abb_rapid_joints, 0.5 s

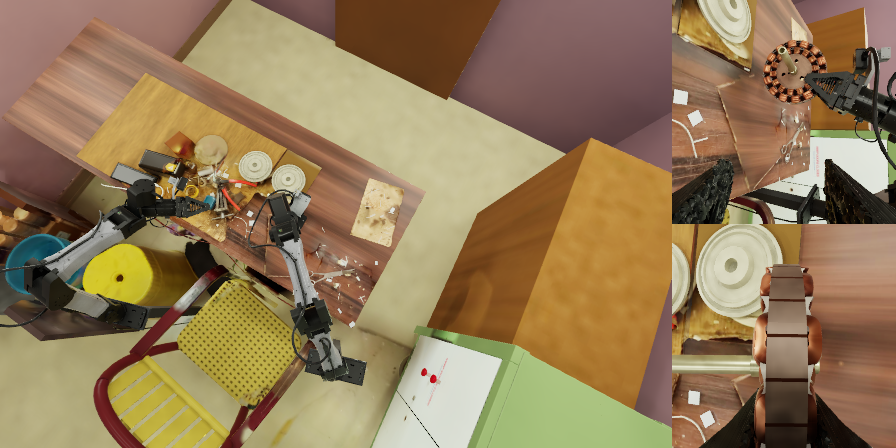R joints 31 129 123 -54 9 45, 485 -139 141, 49 13 -86, -21 -94 -26, 24. L joints -21 102 76 -8 42 -50, 417 132 211, 34 -84 -41, -11 -47 88, 55. Camera 202 -363 1273, 24 5 -97, 23 -97 0
T_ROB_R: MoveAbsJ [31.5,129.2,122.8,-54.0,8.7,45.4], vmax, fine, tool0;
T_ROB_R: g_MoveTo 24.0;
T_ROB_L: MoveAbsJ [-20.7,101.8,76.4,-7.7,41.6,-50.3], vmax, fine, tool0;
T_ROB_L: g_MoveTo 54.9;

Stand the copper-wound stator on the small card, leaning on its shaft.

T_ROB_R: MoveAbsJ [24.3,126.7,122.0,-58.1,5.9,21.1], vmax, fine, tool0;
T_ROB_R: g_MoveTo 0.0;
T_ROB_L: g_MoveTo 55.3;
